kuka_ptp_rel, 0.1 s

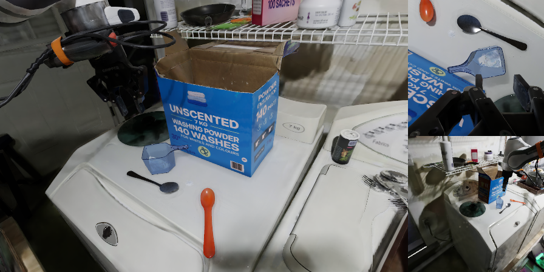R joints 13 -24 -17 -142 -17 124 -24, 437 -62 208, 8 -13 -99, -52 84 -15, 38. Camera 194 -504 439, 61 55 -57, 63 -78 -9

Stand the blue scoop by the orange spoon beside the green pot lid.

PTP_REL {A1 0.13, A2 0.53, A3 -0.05, A4 -0.91, A5 -0.45, A6 1.51, A7 -0.20}
GRIP(37.3)
